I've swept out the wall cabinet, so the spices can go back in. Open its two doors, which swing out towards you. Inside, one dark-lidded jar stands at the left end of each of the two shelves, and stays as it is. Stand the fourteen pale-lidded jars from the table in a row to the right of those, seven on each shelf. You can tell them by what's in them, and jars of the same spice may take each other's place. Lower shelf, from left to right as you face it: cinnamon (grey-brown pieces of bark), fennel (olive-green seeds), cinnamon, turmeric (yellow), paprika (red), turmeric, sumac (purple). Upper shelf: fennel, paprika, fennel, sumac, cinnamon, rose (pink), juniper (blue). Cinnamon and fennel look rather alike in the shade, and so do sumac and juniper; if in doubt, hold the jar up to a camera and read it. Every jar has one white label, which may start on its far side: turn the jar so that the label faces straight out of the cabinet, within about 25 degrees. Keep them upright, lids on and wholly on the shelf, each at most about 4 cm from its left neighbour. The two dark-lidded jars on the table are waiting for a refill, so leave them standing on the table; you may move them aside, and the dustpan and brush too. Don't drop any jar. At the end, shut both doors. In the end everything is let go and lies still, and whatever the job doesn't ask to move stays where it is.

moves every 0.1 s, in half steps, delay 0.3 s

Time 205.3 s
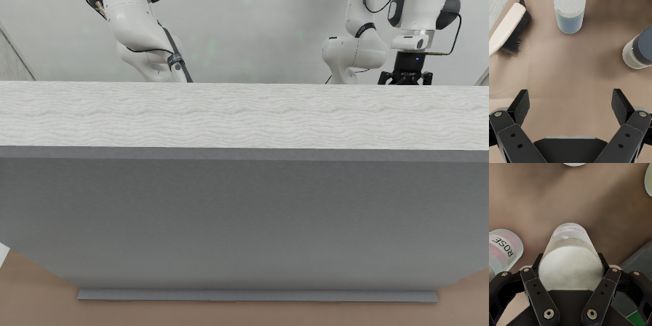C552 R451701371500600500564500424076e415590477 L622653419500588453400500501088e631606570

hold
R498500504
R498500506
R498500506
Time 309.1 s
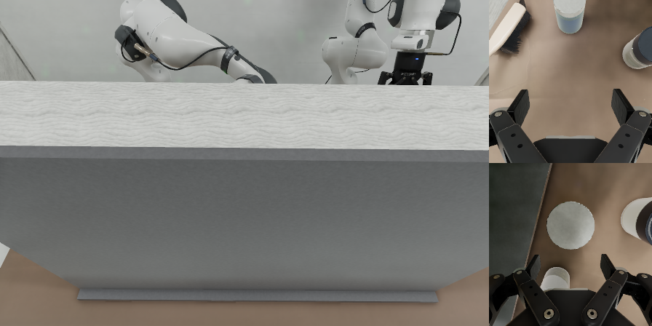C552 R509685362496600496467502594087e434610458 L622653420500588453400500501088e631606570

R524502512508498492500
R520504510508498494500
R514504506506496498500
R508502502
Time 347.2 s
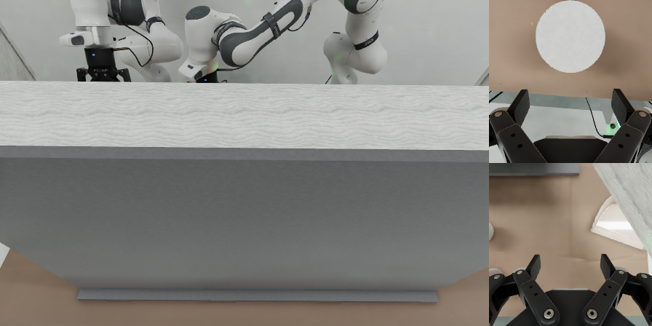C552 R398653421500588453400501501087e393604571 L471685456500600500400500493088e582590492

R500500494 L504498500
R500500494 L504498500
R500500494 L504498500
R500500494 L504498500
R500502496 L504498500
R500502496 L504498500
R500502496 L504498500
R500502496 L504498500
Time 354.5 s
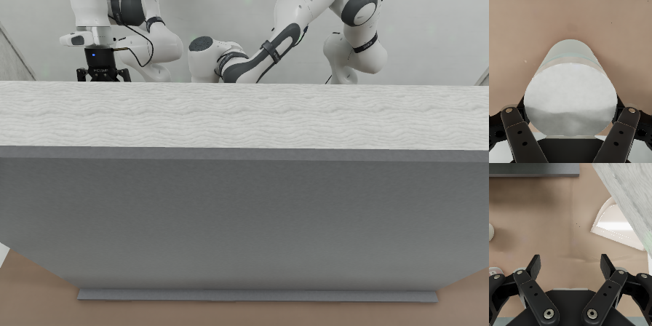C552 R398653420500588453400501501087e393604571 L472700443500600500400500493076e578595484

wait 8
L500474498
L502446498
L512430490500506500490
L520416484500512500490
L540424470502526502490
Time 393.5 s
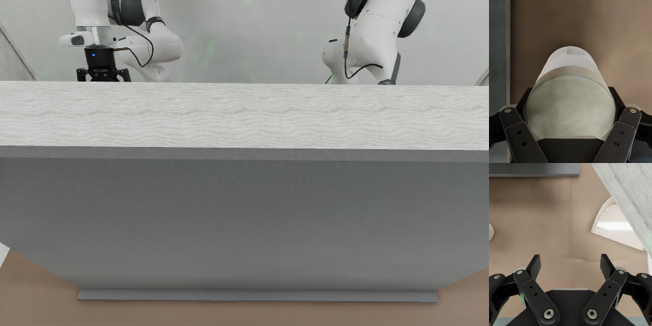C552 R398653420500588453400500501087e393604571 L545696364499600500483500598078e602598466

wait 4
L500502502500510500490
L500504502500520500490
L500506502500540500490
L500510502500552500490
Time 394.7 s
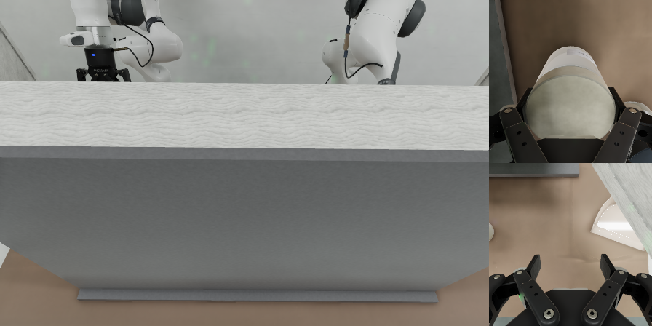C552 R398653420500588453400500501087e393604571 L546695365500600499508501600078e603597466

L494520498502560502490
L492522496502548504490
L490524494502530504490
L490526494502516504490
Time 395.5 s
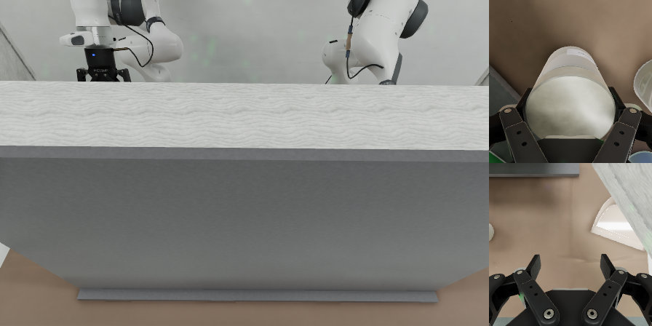C552 R398653420500588453400500501087e393604571 L547697366502600500556499583078e604598466

L488518488
L488516486498500506490
L488516486498500506490
L488516486498500506490
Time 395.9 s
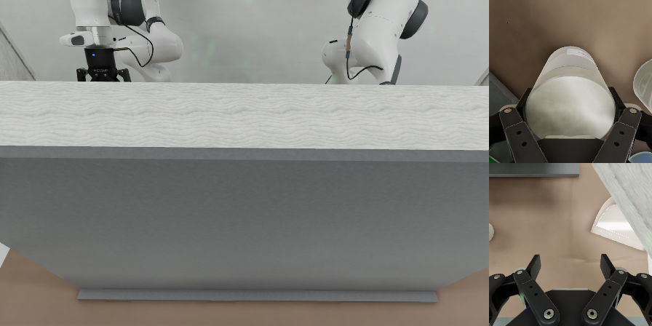C552 R398653420500588453400500501087e393604571 L547698366503600501557498582078e604598465

L488516488
L492512492
L494506496
hold
hold
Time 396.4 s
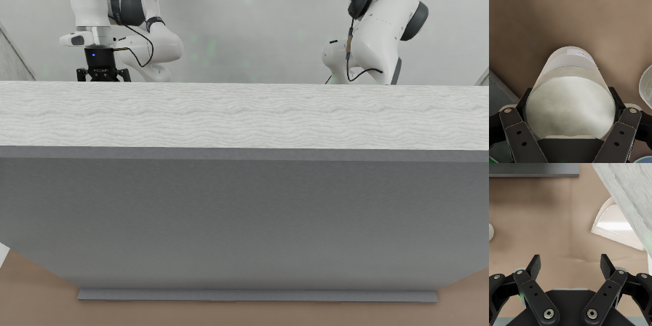C552 R398653420500588453400500501087e393604571 L546700365500600500557500582078e605598464

hold
L498500500502500500514
L498500500502500500510
L498500500502500500510
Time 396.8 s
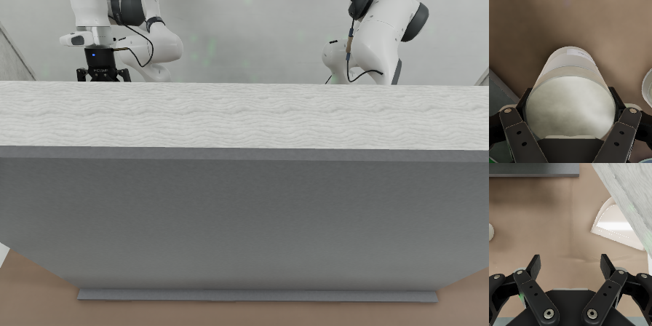C552 R398653420500588453400500501087e393604571 L546700365500600500557500582078e605599464

L500500500500500500508
hold
hold
hold
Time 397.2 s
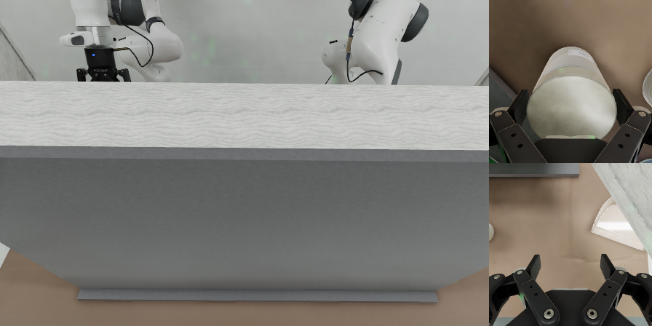C552 R398653420500588453400500501087e393604571 L545700365500600499557501582087e605599464

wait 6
L502486502
L502470502
L502454502
L502440504
L502414508
L502394512502498500500
L500394518502492502500
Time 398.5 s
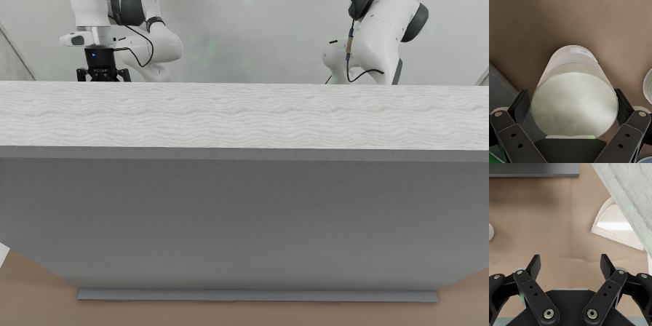C552 R398653420500588453400500501087e393604571 L545698364500600499557501582087e605599464

L498402524504488504500
L496428534504476504500
L494450544504464506500
L488464556504446506500
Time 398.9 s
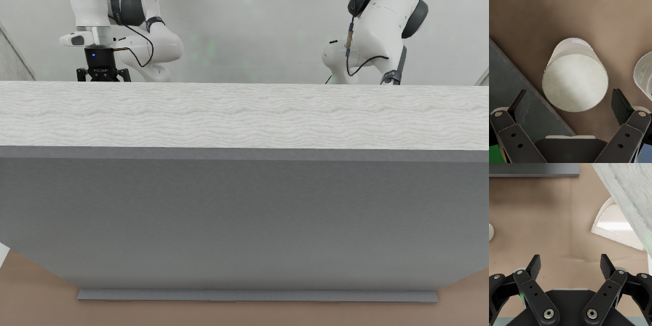C552 R398653420500588453400500501087e393604571 L546684363501600499556501583087e604597467

L484470566504432506500
L475474580504416506500
L465476588502404506500
L449482592500394506500
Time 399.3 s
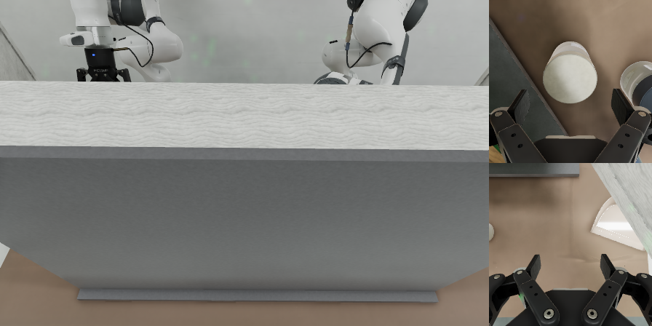C552 R398653420500588453400500501087e393604571 L544679366499600500541501591087e604594470

L437488592498390506500
L429498586496390506500
L425506581496392506500
L419514573494396506500
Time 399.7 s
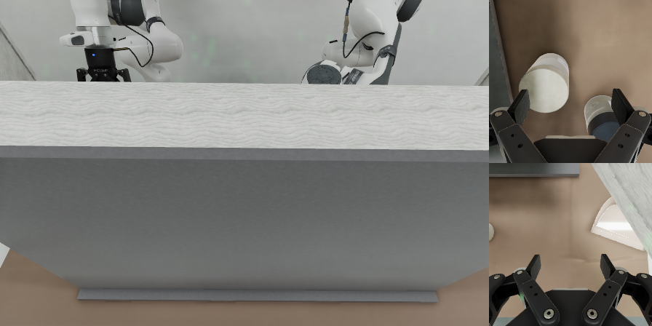C552 R398653420500588453400500501087e393604571 L538677376496600501495499600087e602591477

L416520567496398506500
L420522559492400506500
L426524549490400506500
L446524532482404508500
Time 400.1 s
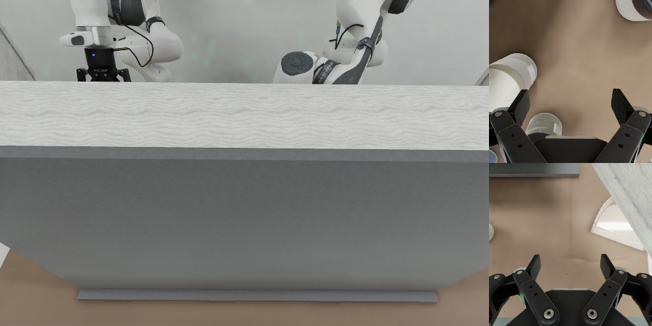C552 R398653420500588453400500501087e393604571 L524678387495600497444500583087e599589482

L462524520476408510500
L494522504466414510500
L520516494458420510500
L548508486452430508500
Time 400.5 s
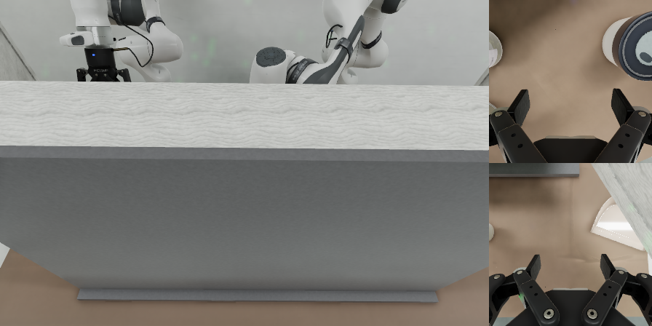C552 R398653420500588453400500501087e393604571 L512683394495599491411500547087e596589484

L566500482448438506500
L584492475446448502500
L594488471444454500500
L602486465444462498500
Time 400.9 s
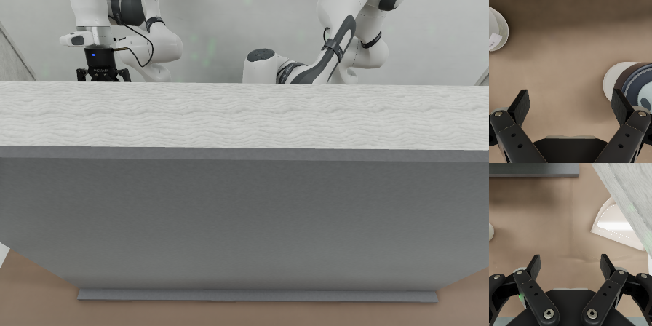C552 R398653420500588453400500501087e393604571 L511688391498595470400501509087e596588487

L606486463444466498500
L604486463446472496500
L602486465448478496500
L590484473458482496500
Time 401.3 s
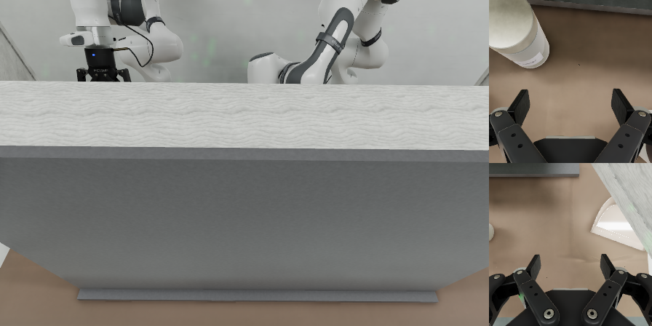C552 R398653420500588453400500501087e393604571 L524689383510583445401503486087e597586491

L580482479464484496500
L556478492476488498500
L536476500484492500500
L524476506490494502500
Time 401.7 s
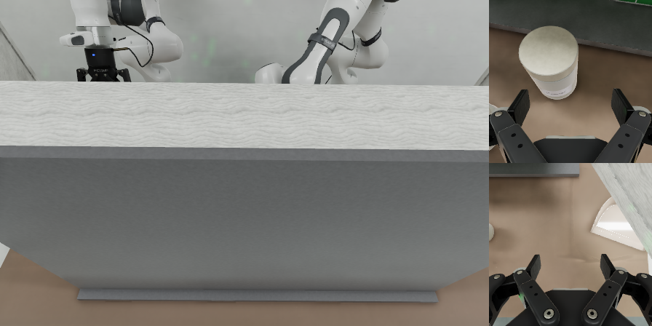C552 R398653420500588453400500501087e393604571 L537689376519567428403502476087e598586492

L520476508492496502500
L520478508492496502500
L520480508494496502500
L518484508494496500500
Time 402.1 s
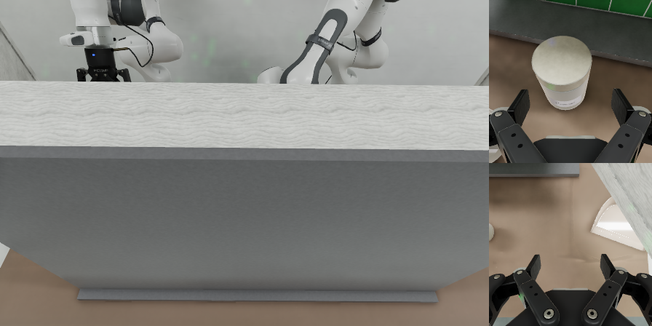C552 R398653420500588453400500501087e393604571 L540689375521562425403501474087e598586492

L512488508
L506494504
hold
L498502500
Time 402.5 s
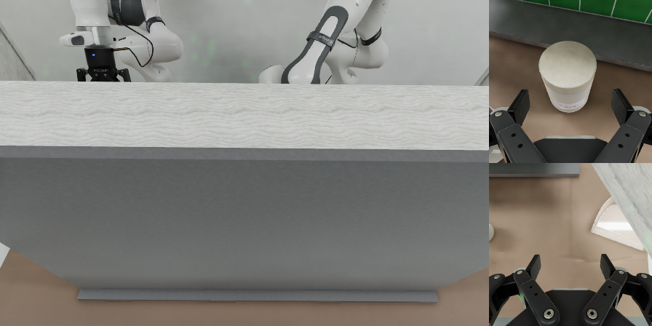C552 R398653420500588453400500501087e393604571 L542687375522561424404500472087e599585494

L496504498
L496504498
L496504498
L494504498
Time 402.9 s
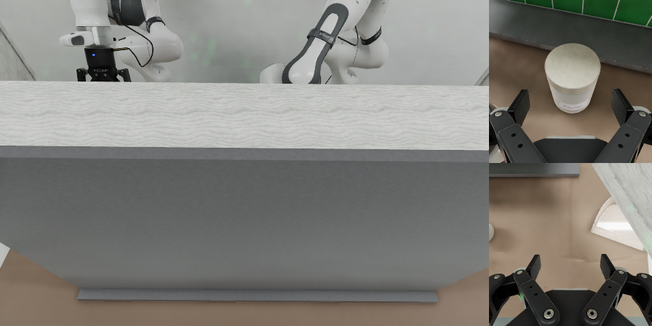C552 R398653420500588453400500501087e393604571 L543686376523560423404500472087e599584495

L494504498
L494504498
L494504498
L494504498
L496504498
L496504498
L496504496
L496504496
L496502496
L496500496
L498500496
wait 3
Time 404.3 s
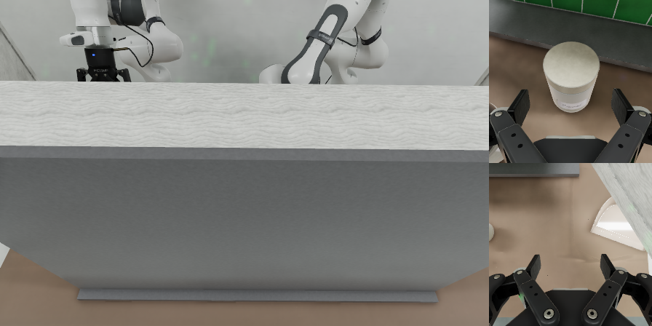C552 R398653420500588453400500501087e393604571 L543687376523560423404500472087e599585495

hold
L506510486
L510522470
L514534454
L516544444
L516546442
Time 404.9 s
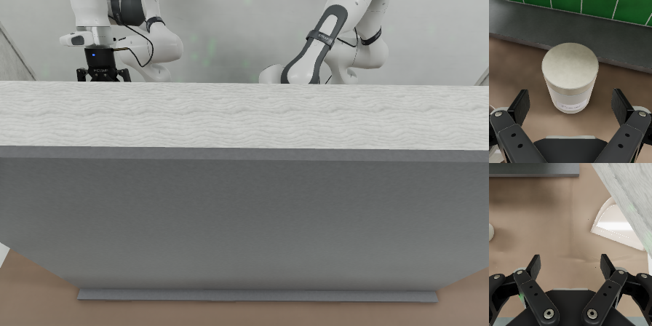C552 R398653420500588453400500501087e393604571 L543687375523559423404501473087e599585493

L512544446
L510538454
L510532460
L512526464
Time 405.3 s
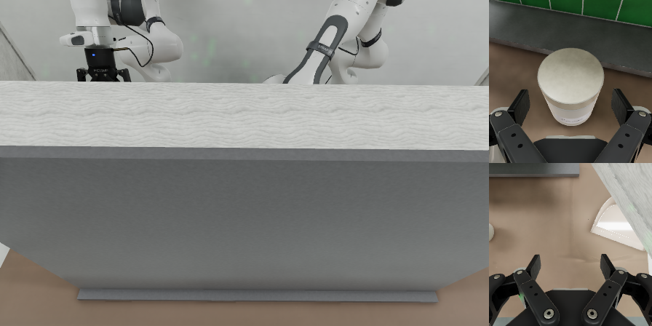C552 R398653420500588453400500501087e393604571 L545692369523559423404501472087e598587487

L514522468
L510516478
L506510486
L504504494
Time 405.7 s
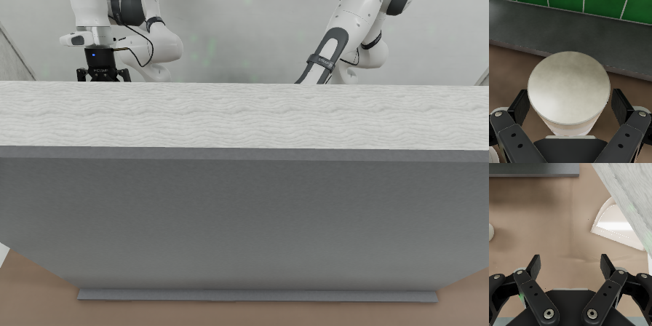C552 R398653420500588453400500501087e393604571 L546697363524559423404502472087e598590481

L502500496
L504500498
hold
hold
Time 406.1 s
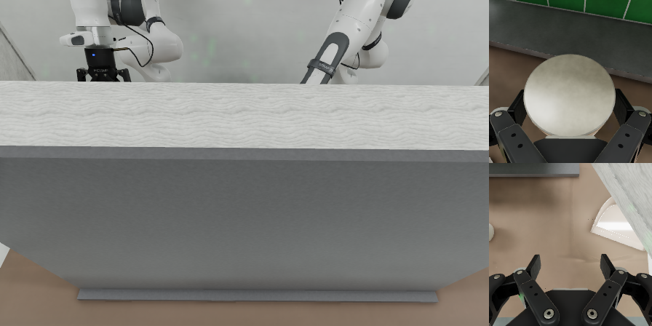C552 R398653420500588453400500501087e393604571 L547698361524559423404502472087e598591478

hold
hold
hold
hold
L500498504
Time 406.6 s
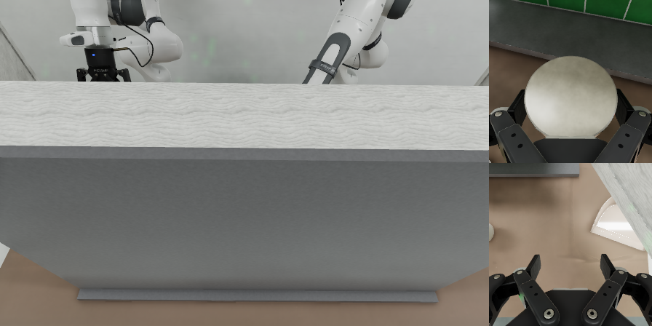C552 R398653420500588453400500501087e393604571 L547699360523560423404501472087e598591478

L500498502
L500496502500500500460
L500498502500500500460
L500496502500500500460
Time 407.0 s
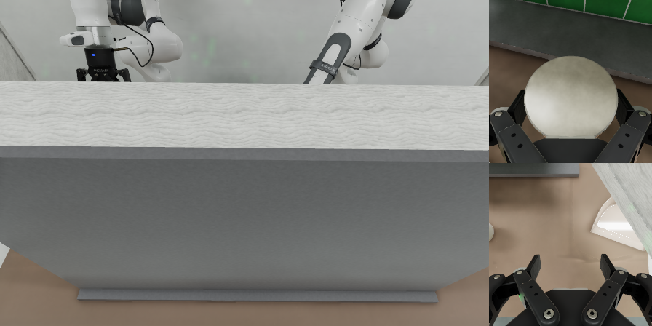C552 R398653420500588453400500501087e393604571 L547699360522560423404500472087e598591478

L502498504500500500460
L502498502500500500460
L502498502500500500460
L502498502
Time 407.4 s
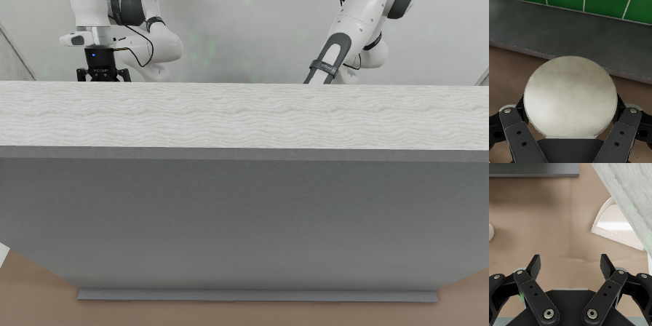C552 R398653420500588453400500501087e393604571 L547699360522560423404500472078e598591478

L502498502
L502498502
L502498502
L502498502
L502498502
L502498502
L502498502
L502470502
L502444502
L508398494
L514362488
L522332480
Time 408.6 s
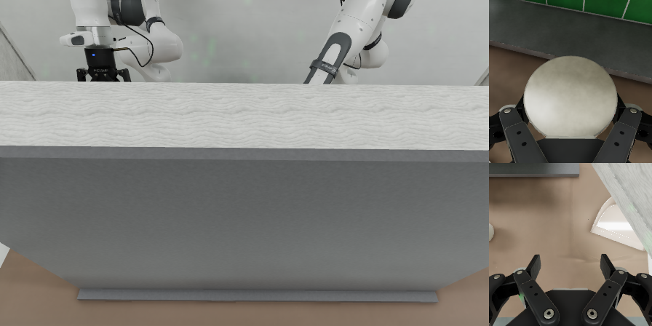C552 R398653420500588453400500501087e393604571 L547698360522560423404499472078e599590480

L528320474
L530320472
L532326470500504498490
L532332468502506498490
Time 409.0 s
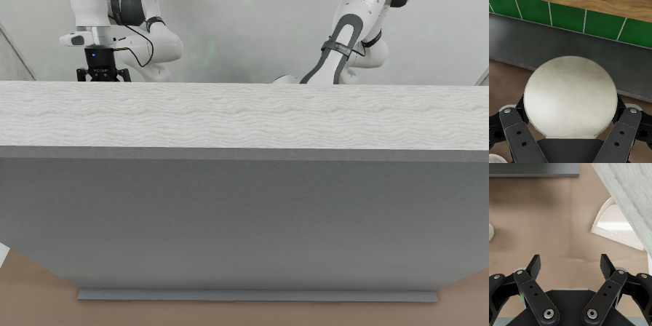C552 R398653420500588453400500501087e393604571 L549681359522560423404499471078e600587487

L534336468502508498490
L538338468502510498490
L540340470502512498490
L544340472502514498490
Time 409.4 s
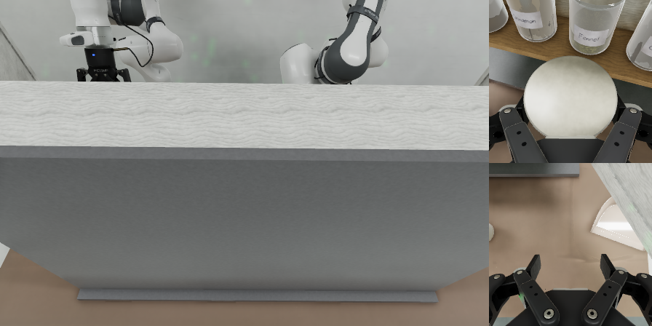C552 R398653420500588453400500501087e393604571 L554655355521560423404499472078e603583499

L546342474502518498490
L552344476502520498490
L558348478502524498490
L562360484502528498490
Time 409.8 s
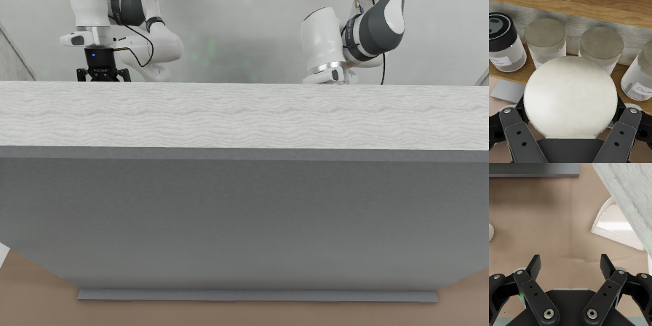C552 R398653420500588453400500501087e393604571 L562631352518560422403499477078e605582506

L564370488502530498490
L552398492502530498490
L540422494502528498490
L512458494502522498490
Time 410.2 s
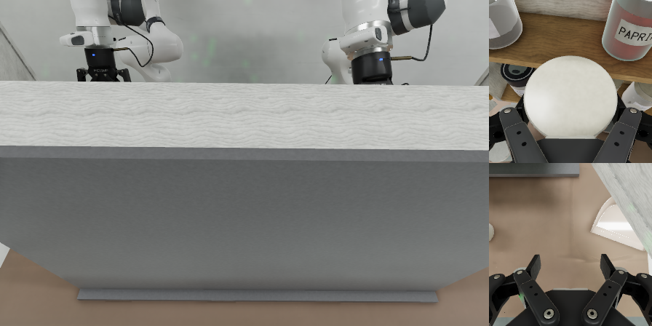C552 R398653420500588453400500501087e393604571 L573608350510560420401499487078e608581511

L490482492502516498490
L474496492502512500490
L470500490504510500490
L472500490502510500490
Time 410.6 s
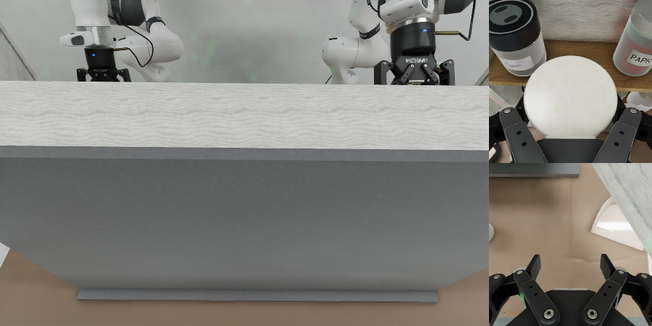C552 R398653420500588453400500501087e393604571 L584595350503559420400500496078e611581514

L476500490502508500490
L482500488502506500490
L488500486
L494500486
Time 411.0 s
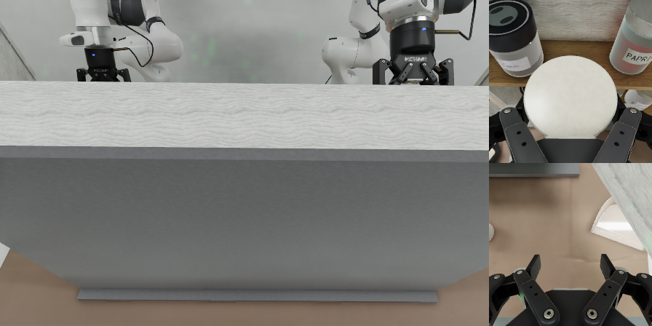C552 R398653420500588453400500501086e393604571 L582595351501560420400500498078e611581514

L498502488
L500502492
hold
hold
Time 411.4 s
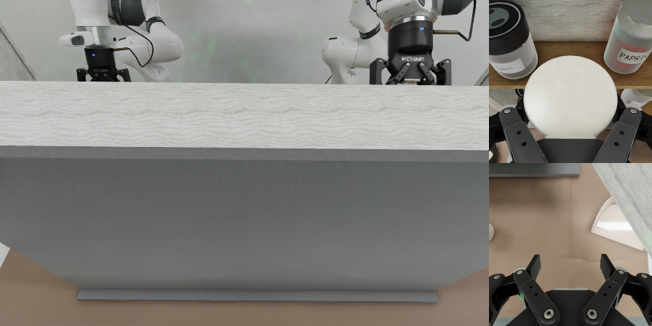C552 R398653420500588453400500501086e393604571 L580595350499560420400500500078e611581513

L500500504
L500500506
L502500506
L502500506
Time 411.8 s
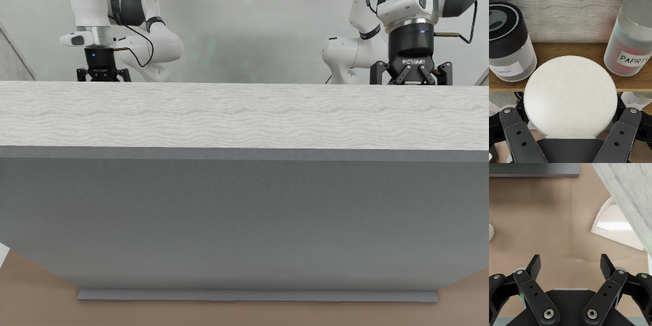C552 R398653420500588453400500501086e393604571 L580595348499560420400500500078e611581511

L502500506
L502500506
L502500506
L502500504
L502500504
L502500504
L500500482
L500500460
L500502434
L499504410
L497508394
L497508384
L495508384
